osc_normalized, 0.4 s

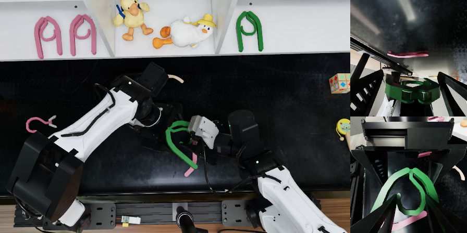R 205 -57 101, 29 78 -55, 91 -40 -8, 46. L 214 -17 85, -31 -52 -79, 90 -42 -8, 92. Camera 67 -9 891, 24 -2 -97, -2 -100 1

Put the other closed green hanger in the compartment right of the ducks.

[-0.011, 0.006, 0.000, -0.005, -0.002, -0.007, 0.99, 0.061, 0.198, 0.168, -0.051, -0.165, -0.143, -1.00]
